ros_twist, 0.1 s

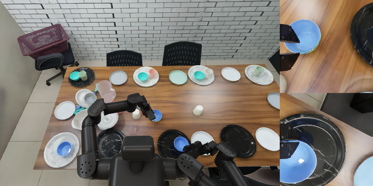R 157 -352 94, 11 32 -94, 90 38 23, 4. L 446 -105 103, 11 -27 -96, -38 88 -29, 23. Camera -89 -24 1273, 55 0 -84, -1 -100 -1

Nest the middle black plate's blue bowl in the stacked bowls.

right_twist: {linear: {x: 0.000, y: 0.000, z: 0.000}, angular: {x: 0.00, y: 0.00, z: 0.00}}
right_gripper: {position: 0.000}
left_twist: {linear: {x: -0.008, y: 0.022, z: -0.001}, angular: {x: -0.08, y: 0.11, z: 0.18}}
left_gripper: {position: 0.024}
